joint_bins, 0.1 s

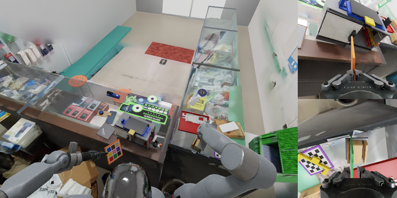R joints -74 -67 11 121 4 17 -25, 385 -459 162, 31 -24 -92, 62 78 0, 17. L joints 52 35 8 -132 -117 18 26, 339 193 156, 38 -67 -64, -49 -73 48, 5. Camera -105 -49 1154, 67 -5 -74, -6 -100 1

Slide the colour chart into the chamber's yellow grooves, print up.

128 128 128 128 128 128 128 45 130 122 132 127 122 126 128 0
